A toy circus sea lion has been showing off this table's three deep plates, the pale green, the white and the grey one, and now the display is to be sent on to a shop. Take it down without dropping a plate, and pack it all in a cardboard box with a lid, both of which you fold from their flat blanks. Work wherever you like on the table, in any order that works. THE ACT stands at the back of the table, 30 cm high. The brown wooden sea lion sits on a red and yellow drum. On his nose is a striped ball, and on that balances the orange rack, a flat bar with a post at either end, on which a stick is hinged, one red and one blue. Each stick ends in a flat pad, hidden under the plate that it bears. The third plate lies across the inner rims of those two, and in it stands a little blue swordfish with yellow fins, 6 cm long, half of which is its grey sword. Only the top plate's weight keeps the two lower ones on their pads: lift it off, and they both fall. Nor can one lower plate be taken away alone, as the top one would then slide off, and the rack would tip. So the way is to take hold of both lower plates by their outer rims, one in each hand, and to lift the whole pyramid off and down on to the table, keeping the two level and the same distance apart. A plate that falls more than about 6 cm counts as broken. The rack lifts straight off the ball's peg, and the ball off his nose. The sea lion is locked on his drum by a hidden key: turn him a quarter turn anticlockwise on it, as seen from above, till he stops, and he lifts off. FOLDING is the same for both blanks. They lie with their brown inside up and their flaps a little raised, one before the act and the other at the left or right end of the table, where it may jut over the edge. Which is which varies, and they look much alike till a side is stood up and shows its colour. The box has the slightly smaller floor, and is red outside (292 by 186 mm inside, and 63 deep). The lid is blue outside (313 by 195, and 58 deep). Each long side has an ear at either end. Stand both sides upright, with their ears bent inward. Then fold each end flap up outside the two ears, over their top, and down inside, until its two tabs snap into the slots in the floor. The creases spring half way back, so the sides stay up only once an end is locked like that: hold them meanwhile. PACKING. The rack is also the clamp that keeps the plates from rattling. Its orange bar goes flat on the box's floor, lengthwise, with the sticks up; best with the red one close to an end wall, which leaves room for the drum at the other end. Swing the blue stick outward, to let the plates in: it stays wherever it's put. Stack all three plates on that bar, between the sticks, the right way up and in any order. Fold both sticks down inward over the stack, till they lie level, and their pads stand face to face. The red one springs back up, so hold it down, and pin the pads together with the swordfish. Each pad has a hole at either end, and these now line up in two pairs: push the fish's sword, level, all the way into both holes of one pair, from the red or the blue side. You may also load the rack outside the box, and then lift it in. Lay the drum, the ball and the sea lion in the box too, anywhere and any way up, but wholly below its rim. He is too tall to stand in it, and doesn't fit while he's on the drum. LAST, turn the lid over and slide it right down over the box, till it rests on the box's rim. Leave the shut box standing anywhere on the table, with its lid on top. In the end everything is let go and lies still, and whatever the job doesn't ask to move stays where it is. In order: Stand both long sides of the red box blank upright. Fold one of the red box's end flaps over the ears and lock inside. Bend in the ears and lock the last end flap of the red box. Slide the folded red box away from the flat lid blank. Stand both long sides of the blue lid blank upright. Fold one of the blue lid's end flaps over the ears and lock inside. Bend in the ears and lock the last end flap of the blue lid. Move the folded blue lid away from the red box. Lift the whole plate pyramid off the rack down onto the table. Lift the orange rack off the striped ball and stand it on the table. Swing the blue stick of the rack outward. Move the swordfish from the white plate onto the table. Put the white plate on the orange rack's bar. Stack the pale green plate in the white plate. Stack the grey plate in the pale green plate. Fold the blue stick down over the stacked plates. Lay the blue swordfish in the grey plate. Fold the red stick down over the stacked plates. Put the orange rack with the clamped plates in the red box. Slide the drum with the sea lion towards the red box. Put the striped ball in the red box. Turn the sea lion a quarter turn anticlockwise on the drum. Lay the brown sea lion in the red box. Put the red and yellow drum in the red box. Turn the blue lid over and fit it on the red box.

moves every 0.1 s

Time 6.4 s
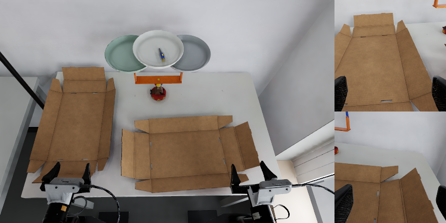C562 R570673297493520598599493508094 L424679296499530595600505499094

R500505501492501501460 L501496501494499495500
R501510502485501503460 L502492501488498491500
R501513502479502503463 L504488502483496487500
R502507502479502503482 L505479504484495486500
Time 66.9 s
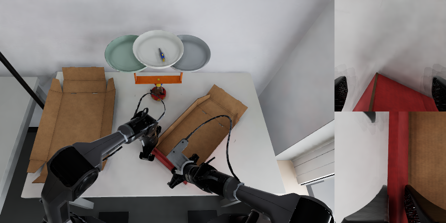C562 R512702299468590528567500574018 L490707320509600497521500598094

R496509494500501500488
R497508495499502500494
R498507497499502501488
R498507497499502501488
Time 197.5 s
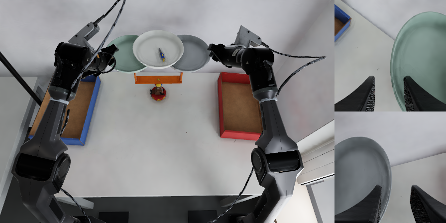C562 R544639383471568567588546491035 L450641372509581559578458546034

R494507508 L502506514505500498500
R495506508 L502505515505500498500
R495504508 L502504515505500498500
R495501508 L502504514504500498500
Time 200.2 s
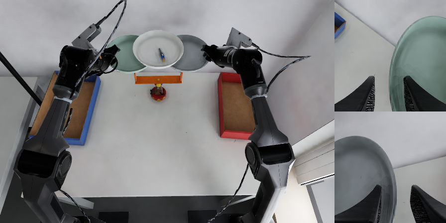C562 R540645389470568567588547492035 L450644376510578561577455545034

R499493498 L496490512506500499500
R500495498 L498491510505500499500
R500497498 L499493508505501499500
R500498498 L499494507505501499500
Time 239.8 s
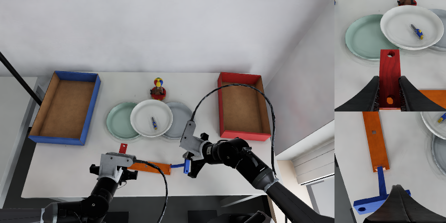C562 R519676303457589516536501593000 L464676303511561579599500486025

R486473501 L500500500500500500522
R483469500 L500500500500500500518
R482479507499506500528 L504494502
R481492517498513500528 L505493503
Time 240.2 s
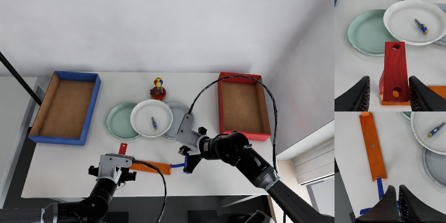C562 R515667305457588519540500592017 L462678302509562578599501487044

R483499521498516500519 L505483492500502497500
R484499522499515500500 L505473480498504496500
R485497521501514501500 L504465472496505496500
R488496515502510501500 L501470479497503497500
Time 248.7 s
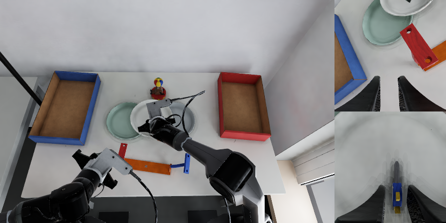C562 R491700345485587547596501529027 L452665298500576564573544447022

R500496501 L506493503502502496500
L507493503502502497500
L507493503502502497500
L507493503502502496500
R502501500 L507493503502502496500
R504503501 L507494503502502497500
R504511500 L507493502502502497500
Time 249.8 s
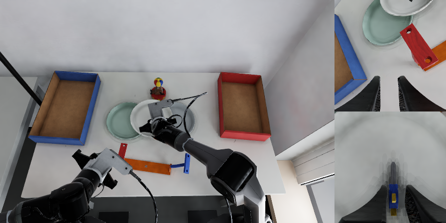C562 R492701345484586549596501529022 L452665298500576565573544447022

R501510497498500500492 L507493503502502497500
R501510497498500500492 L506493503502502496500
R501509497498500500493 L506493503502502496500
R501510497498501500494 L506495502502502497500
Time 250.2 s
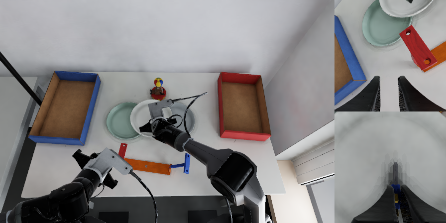C562 R492701346484586549596501529011 L452665298501576565573544447022

R501510497498501499495 L506495502502502497500
R501509496498501499495 L505495502501502497500
R501509496498501500495 L505495502501502498500
R501510496498500499495 L506495502502502497500
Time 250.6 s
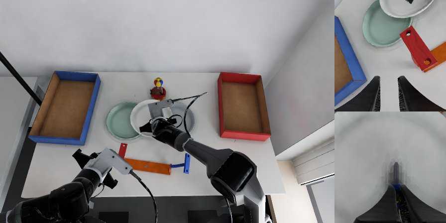C562 R492701346484586549596501529009 L452664299501576565573544447022

R503495496498499499506 L506495501501501497500
R504480496498498499500 L505496502501501497500
R506467496498497499500 L505496502501501497500
R504470497 L505496502501501498500
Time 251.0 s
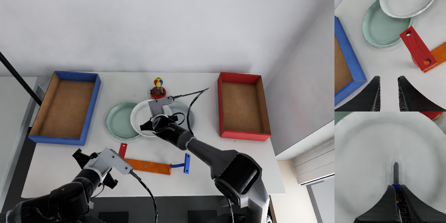C562 R493695345484586548595500532009 L452664299501576565573544447022

R517484493499494500500 L505496501501502498500
R529498488499490500500 L505496501501502497500
R532505488499489500500 L505496501501502497500
R533507489499488501500 L512496506500506500500
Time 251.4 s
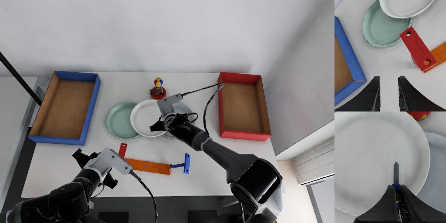C562 R502691343480586546591499541009 L452664299502576565573544447022

R533508489499487501500 L518496511500510503500
R535508489500487501500 L523495514499513504500
R536509489500487501500 L527497514498514505500
R536509489500487501500 L528496513498515505500
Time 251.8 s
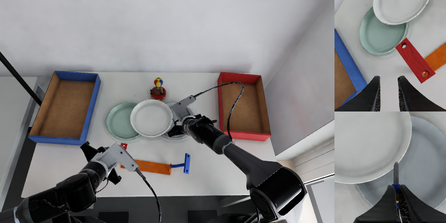C562 R516691339474587542584499555009 L457663303503578563563547438022

R537510489499486502500 L529495513498515505500
R524509492499491502500 L523495509499511502500
R522511488499491502500 L523495509499511502500
R525514483498491502500 L524494510499511502500
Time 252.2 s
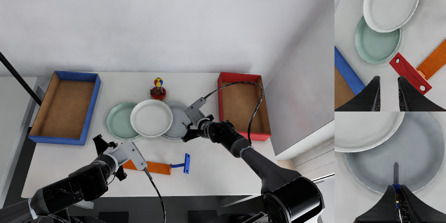C562 R527691336468586539574498567009 L462664306503580560551551430022

R531517478498489501500 L527493512498513503500
R522516482497493502500 L523494509499511501500
R517517480496495502500 L526493511498513502500
R515519477494497503500 L531491514498516503500
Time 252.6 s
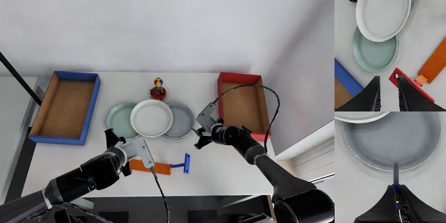C562 R536692331465585538567495574009 L468664310503583556537551423022

R510519480494498503500 L536491517497519505500
R502516486493500504500 L537493518497520506500
R496514491493502504500 L534499519497520507500
R495513493493503504500 L530504519497520507500
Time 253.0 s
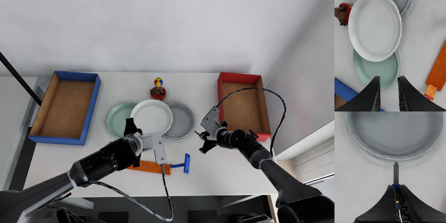C562 R539693329464585538564494576009 L479665317503586551512550414022

R495514493493503504500 L523511517497520507500
R495514493492503504500 L520514516497520506500
R495514493492503504500 L516516515498515502500
R495513493493503504500 L514514513500510498500
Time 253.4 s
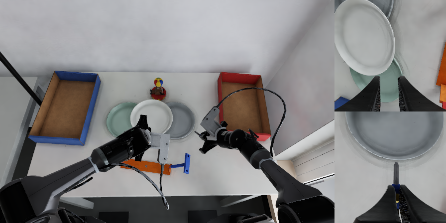C562 R539693329464585537564494576009 L482675322500590544488544411022

R495513493493503504500 L513510511501505494500
R495514493493503504500 L511506508502503493500
R495514493492503504500 L510504505502503493500
R495514493492503504500 L509499503501502493500
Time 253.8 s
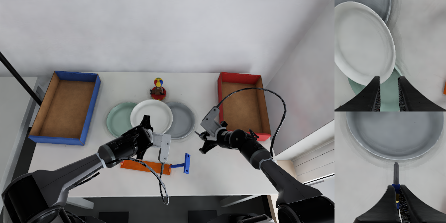C562 R538693329463585537564494577009 L483681325500590544484543411022

R495514494492503504500 L508496503502501493500
R495514494492503504500 L507495503502500493500
R495513494493503504500 L508496503502500492500
R495514494493503504500 L507496504502500492500
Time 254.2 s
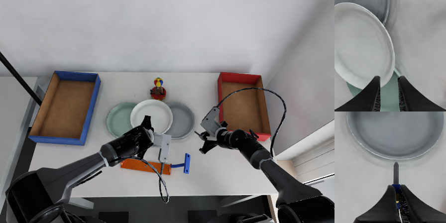C562 R538693329463585537564494577009 L483683325501590543483543411022

R495514494493503504500 L507496504502500492500
R495513494493503504500 L507494504502500493500
R496514494492504504500 L507492502502500493500
R496514494492504504500 L507489501502499493500
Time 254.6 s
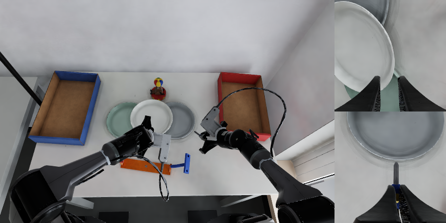C562 R538693329463585537564494577009 L483686327500590543483542411022

R495514494492504504500 L507487501503499492500
R495514494493503503500 L507487501503500492500
R495514494493503503500 L507487500503500492500
R495514494493503503500 L507486500502499492500
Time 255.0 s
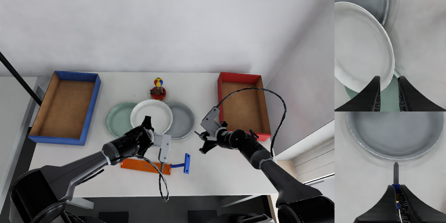C562 R538693329463585537564494577009 L483686327501590543483543411022

R495513494493503504500 L507486500502499493500
R495513494493503504500 L507486500502499492500
R495514494493503504500 L507486500502499492500
R495514494493503504500 L507485500502499492500
R495514494493503504500 L507485500502499492500
R495514494492503503500 L507485500502499492500
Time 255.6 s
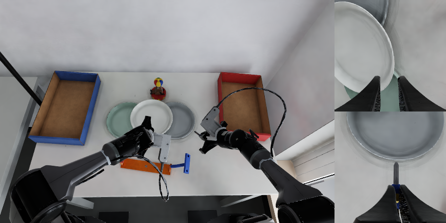C562 R538693329463585537564494577009 L483686327501590543483542411022

R495514494492503503500 L507485500502499492500
R496515493492503504500 L508490501502499492500
R496515492493503504500 L508494503503500493500
R496516491493503504500 L507499503502500495500
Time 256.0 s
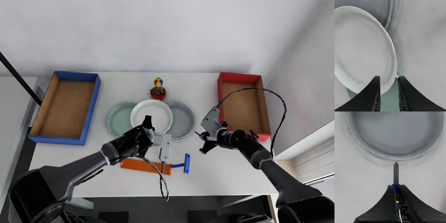C562 R539693328463585537564494577009 L485685327504590544484544412022

R496516490492503504500 L505502502501499496500
R497516492493503504500 L504504502501499497500
R497515493493503504500 L504505502
R497515493493503503500 L503503502
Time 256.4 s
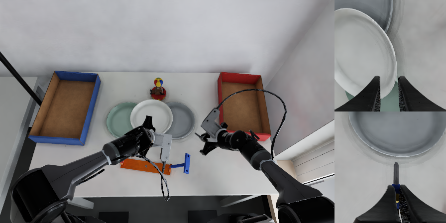C562 R539694328463585536563494577009 L486687328504590544485544412022

R496514493493503503500 L503501502
R497514493493503504500 L502499501
R497515492493503504500 L502499501
R497515492493503504500 L502499501
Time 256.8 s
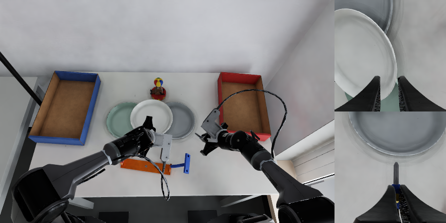C562 R539694327463585536563494578009 L486688328505590544485544412022

R496515493493504504500 L502499501
R496514493493504504500 L502500502
R497514493493504503500 L502500502
R497514494493504503500 L502499501
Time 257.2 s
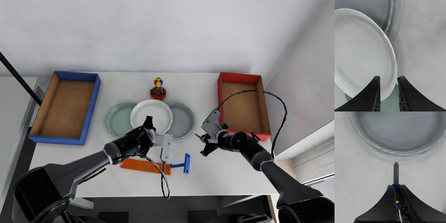C562 R539695327463586536563494578009 L486688328505590544485544412022

R496514494493504504500 L502498501
R496514494493504504500 L502498500
R496514494493504504500 L502498500
R496513495493504503500 L502498500
R496513495493504503500 L502497501
R496513495493504504500 L502497500
R496513495494503504500 L502497500
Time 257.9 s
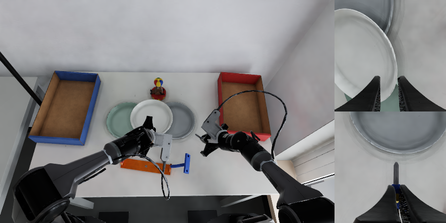C562 R540695327463586536563495577009 L486689328505589544485545412022

R496513495494503504500 L501497500
R496513495494504504500 L501497500
R496513495493504504500 L501497500
R496513495493504503500 L501497500
R496513495493504504500 L502497500
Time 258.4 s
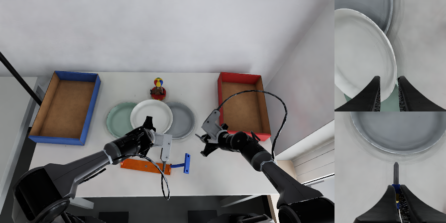C562 R539695327463586536563494578009 L486689328505590544485545412022

R496513495493504504500 L502497500
R495513495493504503500 L501497501
R496513495493504504500 L501497501
R496513494493504504500 L500507502
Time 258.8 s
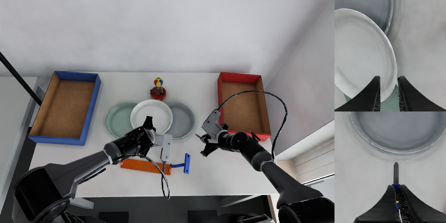C562 R540695327463586536563495577009 L486689328505589544485545412022

R495513494494503503500 L498517503
R495513494494503504500 L498515503
R496514494493503504500 L498517504
R496514494493503503500 L499515504
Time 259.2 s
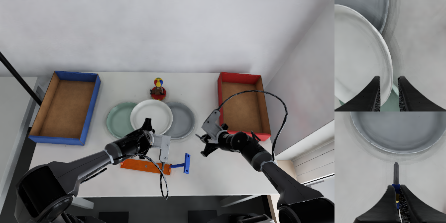C562 R540695327463585536563494578009 L485694329505589545485545412022

R496514494493504503500 L499515504
R496514494493504504500 L499512503
R496514494493504504500 L500509504
R496514494493504504500 L501508504
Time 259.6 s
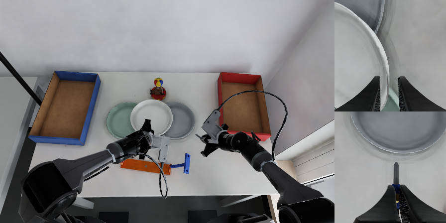C562 R540695326463586536563494577009 L484698330505589545485545412022

R496514494493504504500 L502507504
R496514494493504503500 L501507504
R496514494493504503500 L501507504
R496514494493504504500 L501506504
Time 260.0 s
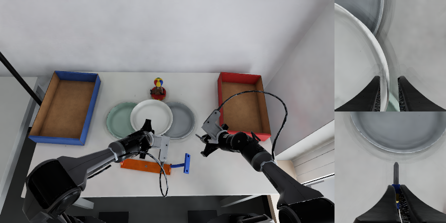C562 R540695326463586536563495577009 L484701331506589545485545412022

R496514494494503504500 L501503503
R496514494494503504500
R497514494493504503500
R497513495493504503500
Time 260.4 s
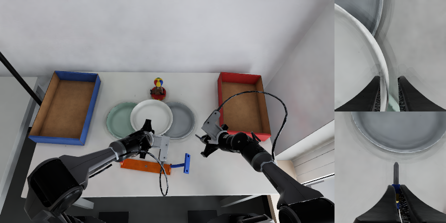C562 R540695326463585536563495578009 L484702332505589545485545412022

R497513495493504504500
R496513495493504504500
R496513495494504504500
R496513495493504504500
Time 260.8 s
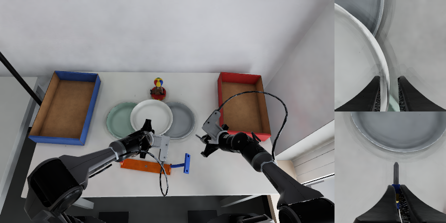C562 R540695326463586536563495577009 L484702332506589545486545412022

R496513495493504504500
R496513495493504503500
R496513495493504503500
R496513495493504504500
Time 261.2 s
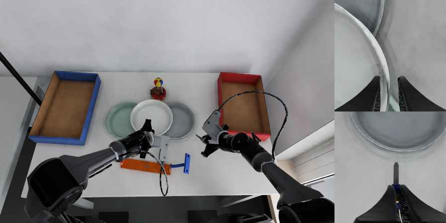C562 R540695326463586536563495577009 L485702332506589545486545412022

R495512495494503504500
R495513495494503504500
R495513495494503504500
R495513495493504504500
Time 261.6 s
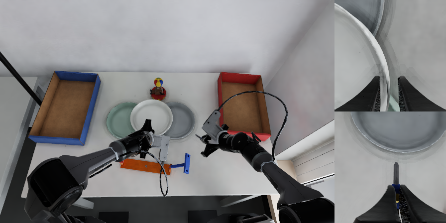C562 R540695326463585536563494578009 L485702332506589545486545412022

R496513494493504503500
R496513494493504503500
R501519486491504504490 L500500500500500500478
R506524478490504505491 L500500500500500500478
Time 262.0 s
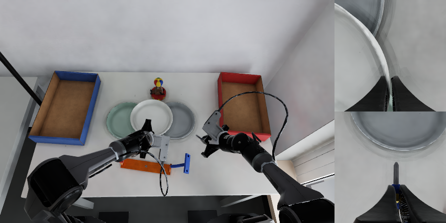C562 R541696325463586536563495577009 L485702332506589545486545412006

R510529471488504506492 L500500500500500500491
R509529467488504507492
R506532466487503507492
R503536466487502507492
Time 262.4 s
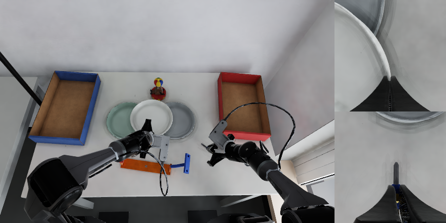C562 R546702318463587533565499576009 L485702332506589545486545412003

R499532473488502507492 L501485499
R496527480489502507492 L502470498
R494525485490503506492 L502457498
R493523486490503506492 L501462499
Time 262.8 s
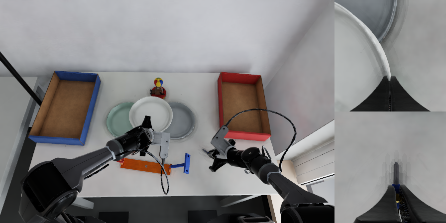C562 R548705315461587532564500577009 L485694332506589545488545412003

R492523486490503506492 L501463497500502501497
R492523487489503506492 L502461495
R492523487489503506492 L502456494500503501497
R492522486489503506492 L502456487501504501497
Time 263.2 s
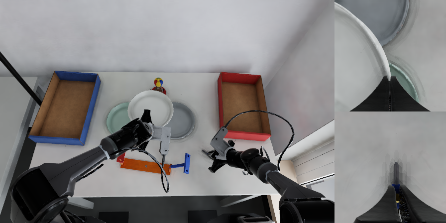C562 R548708314461587531564501577009 L485682331506589545488545412003

R492521486490503506492 L501458480500506501497
R492519486490503506492 L501465479500506501497
R492519486489503506522 L500474471500507501497
R492519485489503506522 L500482463500508501497
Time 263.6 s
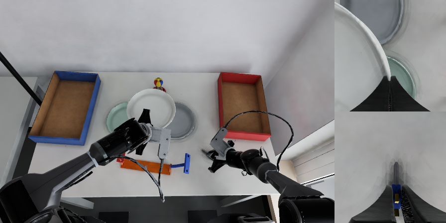C562 R548709315461586532563500577021 L485670324509589545483546413003

R492518485489503505516 L499489464500508501497
R492516485489503506500 L498495462499508502497
R491516486489503506500 L498498460500508502497
R491515485489503506500 L498500464500507502497
